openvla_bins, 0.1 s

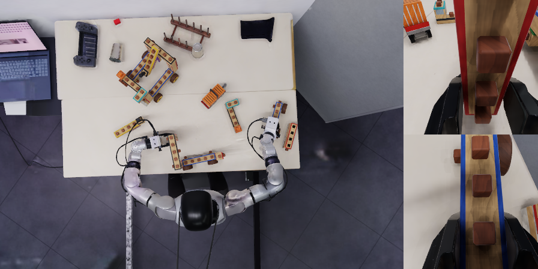R 357 -57 1459, 38 -59 71, 92 25 -29, 31. L -139 18 1426, 94 -21 28, 22 98 -2, 31. Camera 1505, 0 -5 -100

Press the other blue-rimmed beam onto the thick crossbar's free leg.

128 128 124 128 128 128 0 128 128 128 128 128 128 0
